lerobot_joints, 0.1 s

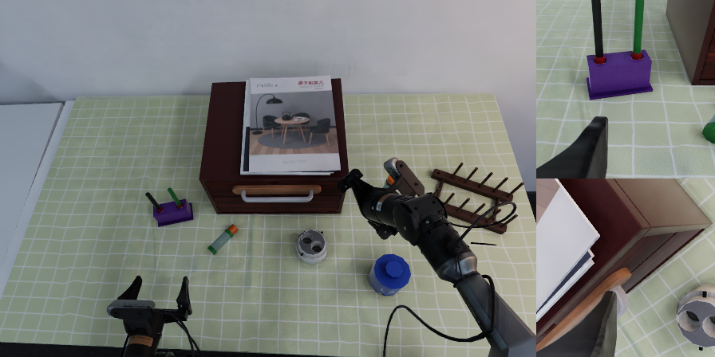R joints 24 81 -69 7 45 61, 342 -122 224, 48 29 -83, -53 -65 -54, 100. L joints 3 0 -1 -6 24 3, 169 300 146, 95 2 -30, 3 -100 0, 100. Camera 3 -11 945, 47 10 -88, 7 -99 -8
{"right_j1.pos": 24.1, "right_j2.pos": 80.7, "right_j3.pos": -68.9, "right_j4.pos": 6.7, "right_j5.pos": 45.3, "right_j6.pos": 60.8, "right_grip.pos": 100, "left_j1.pos": 3.0, "left_j2.pos": -0.3, "left_j3.pos": -0.8, "left_j4.pos": -6.0, "left_j5.pos": 24.1, "left_j6.pos": 3.5, "left_grip.pos": 100}

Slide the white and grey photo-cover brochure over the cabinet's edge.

{"right_j1.pos": 25.6, "right_j2.pos": 88.2, "right_j3.pos": -78.5, "right_j4.pos": 5.0, "right_j5.pos": 48.3, "right_j6.pos": 70.2, "right_grip.pos": 100, "left_j1.pos": 3.0, "left_j2.pos": -0.3, "left_j3.pos": -0.8, "left_j4.pos": -6.0, "left_j5.pos": 24.1, "left_j6.pos": 3.5, "left_grip.pos": 100}
